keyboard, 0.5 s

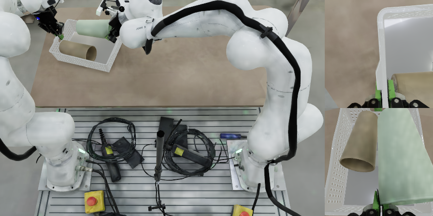R -253 868 766, -63 76 16, 25 0 97, 7. L -508 930 829, 14 99 -4, 95 -15 -27, 11. Camera 997, -2 90 43, 100 2 0

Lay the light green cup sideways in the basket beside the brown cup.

R> a38 f57 w10 x7 L> x11
